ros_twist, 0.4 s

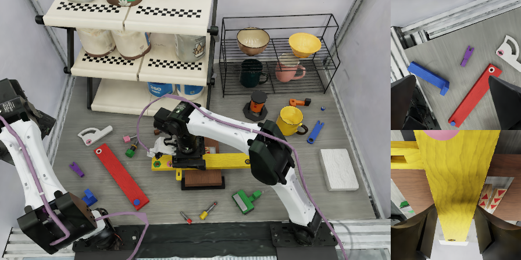R 227 5 89, -4 -5 -100, 100 0 -4, 50. L 204 481 250, 19 54 -82, 95 -32 0, 103. Camera -193 21 953, 53 0 -85, -2 -100 -1

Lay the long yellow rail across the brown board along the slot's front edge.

right_twist: {linear: {x: 0.001, y: -0.001, z: -0.002}, angular: {x: -0.01, y: 0.00, z: 0.00}}
right_gripper: {position: 0.009}
left_twist: {linear: {x: 0.000, y: 0.000, z: 0.000}, angular: {x: 0.00, y: 0.00, z: 0.00}}
left_gripper: {position: 0.103}
